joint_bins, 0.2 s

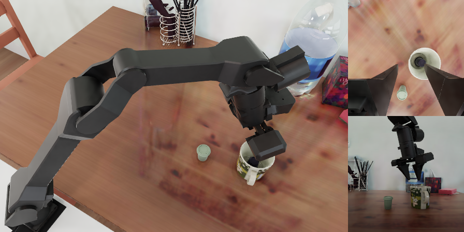R joints -43 130 119 -62 2 3, 369 -356 114, 20 -23 -95, -73 -68 1, 52. Camera -17 -358 616, 54 30 -79, 48 -88 0

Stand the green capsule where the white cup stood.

130 113 98 143 127 125 153
